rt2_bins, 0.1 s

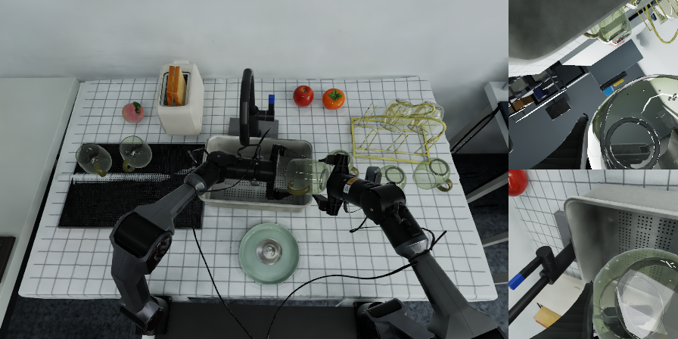R 316 -148 229, 53 36 -77, -84 13 -52, 83. L 339 -93 205, 4 -96 -27, 84 -12 53, 87. Camera 9 -1 937, 42 3 -91, 3 -100 -2

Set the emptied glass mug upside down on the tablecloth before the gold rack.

0 128 127 128 127 128 128 147 127 129 127 129 128 127 0
